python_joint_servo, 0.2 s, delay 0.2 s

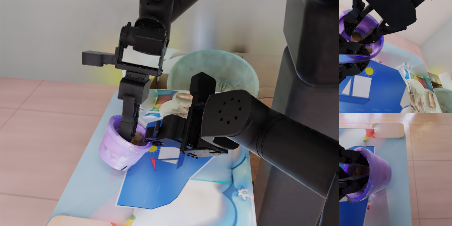R joints -45 -27 77 -91 -123 24 -53, 372 35 80, 14 35 -93, 1 -94 -35, 20. L joints 10 31 -47 -112 -34 29 -7, 321 8 62, 64 -49 -60, -76 -29 -58, 7. Camera 189 621 587, 11 -80 -58, -99 -14 0
right.servo_j([-0.781, -0.472, 1.341, -1.588, -2.147, 0.411, -0.930])
right.gripper.move(0.020)
left.servo_j([0.182, 0.545, -0.829, -1.952, -0.590, 0.498, -0.129])
left.gripper.move(0.007)

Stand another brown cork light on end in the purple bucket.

right.servo_j([-0.782, -0.464, 1.344, -1.575, -2.144, 0.411, -0.925])
right.gripper.move(0.035)
left.servo_j([0.182, 0.545, -0.828, -1.952, -0.590, 0.498, -0.128])
left.gripper.move(0.000)
